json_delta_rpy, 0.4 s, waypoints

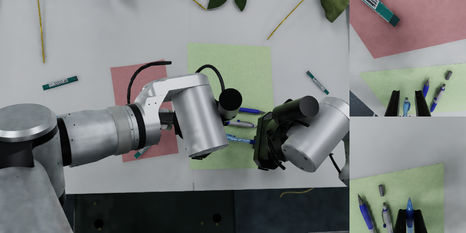R 204 -148 36, 0 0 -100, -99 16 0, 10. L 225 -16 46, -3 -27 -96, 99 -12 0, 21. Camera 142 201 860, 14 -19 -97, -1 -98 19

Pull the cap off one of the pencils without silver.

{"right": {"position": {"x": 2.1, "y": 0.1, "z": -3.6}, "rotation": {"roll": 0.0, "pitch": -0.1, "yaw": 1.6}, "grip": 0.00}, "left": {"position": {"x": -1.3, "y": -7.0, "z": -2.5}, "rotation": {"roll": -0.2, "pitch": 0.0, "yaw": 0.0}, "grip": 0.25}}
